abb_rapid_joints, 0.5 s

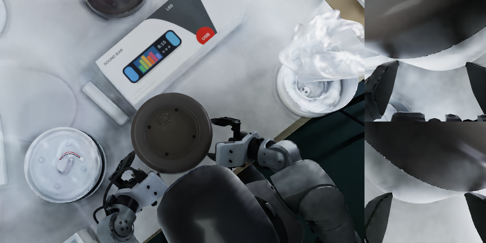R joints 34 -4 4 -46 -39 2 49, 157 -98 90, 66 46 -59, 74 -55 39, 72. L joints 8 34 -13 -46 27 22 -54, 190 59 90, 43 -64 -63, -89 -17 -43, 72. Camera 109 17 987, 13 -9 -99, -57 -82 0
T_ROB_R: MoveAbsJ [34.2,-4.2,4.2,-46.3,-38.6,1.8,49.2], vmax, fine, tool0;
T_ROB_R: g_MoveTo 72.3;
T_ROB_L: MoveAbsJ [8.2,34.5,-12.6,-45.9,26.6,21.6,-53.7], vmax, fine, tool0;
T_ROB_L: g_MoveTo 72.4;

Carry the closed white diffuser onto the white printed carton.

T_ROB_R: MoveAbsJ [35.0,-9.6,-8.8,-47.1,-24.2,0.4,51.7], vmax, fine, tool0;
T_ROB_R: g_MoveTo 71.0;
T_ROB_L: MoveAbsJ [-7.2,25.2,-35.1,-48.8,43.2,41.2,-59.4], vmax, fine, tool0;
T_ROB_L: g_MoveTo 71.3;
